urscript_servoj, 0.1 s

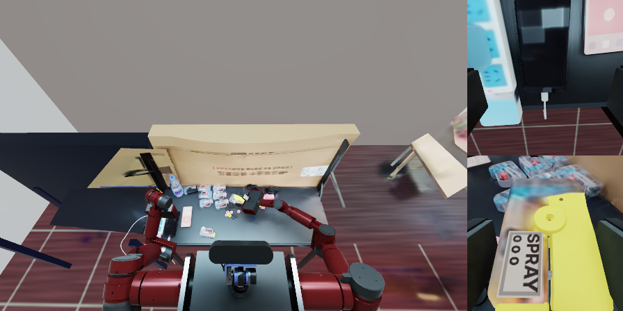R joints 152 -87 0 43 -50 21 -67, 521 -5 86, 35 78 -51, 91 -42 -2, 56. L joints -114 -90 106 -116 -11 138 -22, 377 427 124, 0 -1 -100, -2 -100 1, 78. Camera -90 5 1241, 65 2 -76, 2 -100 -2
servoj([2.6518, -1.5268, -0.0073, 0.7555, -0.8687, 0.3724, -1.1698]) # right
rq_move(71) # right
servoj([-1.9880, -1.5736, 1.8587, -2.0261, -0.1911, 2.4123, -0.3855]) # left
rq_move(1) # left

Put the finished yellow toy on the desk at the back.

servoj([2.6709, -1.5556, -0.0728, 0.7447, -0.7356, 0.3146, -1.2174]) # right
rq_move(205) # right
